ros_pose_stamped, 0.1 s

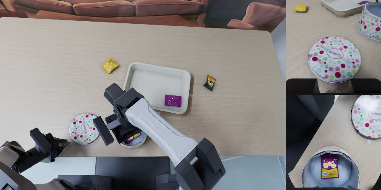R 244 -6 106, -14 22 -97, 85 53 0, 54. L 195 273 17, 60 -63 -49, -72 -70 1, 12. Camera 51 -35 838, 41 -2 -91, -1 -100 2
right_pose: {position: {x: 0.2443, y: -0.0058, z: 0.1058}, orientation: {x: -0.479, y: -0.868, z: -0.063, w: 0.113}}
right_gripper: {position: 0.0539}
left_pose: {position: {x: 0.1952, y: 0.2728, z: 0.0166}, orientation: {x: 0.797, y: -0.333, z: 0.461, w: 0.202}}
left_gripper: {position: 0.0122}

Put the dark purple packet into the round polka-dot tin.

right_pose: {position: {x: 0.2779, y: -0.0518, z: 0.1250}, orientation: {x: -0.552, y: -0.828, z: -0.046, w: 0.085}}
right_gripper: {position: 0.0616}
left_pose: {position: {x: 0.1950, y: 0.2728, z: 0.0165}, orientation: {x: 0.797, y: -0.333, z: 0.461, w: 0.202}}
left_gripper: {position: 0.0120}
